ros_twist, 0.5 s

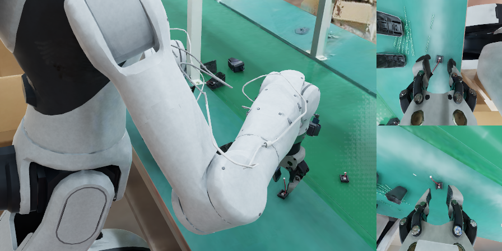R 370 -208 43, 16 8 -98, 44 -90 0, 38. L 172 -14 44, -2 -35 -94, -100 6 0, 39. Camera -146 -835 696, 33 77 -54, 92 -39 0

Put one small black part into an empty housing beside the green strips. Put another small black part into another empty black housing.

right_twist: {linear: {x: -0.001, y: 0.001, z: -0.001}, angular: {x: 0.00, y: 0.00, z: 0.00}}
right_gripper: {position: 0.038}
left_twist: {linear: {x: -0.003, y: -0.003, z: -0.005}, angular: {x: 0.02, y: 0.01, z: -0.02}}
left_gripper: {position: 0.038}
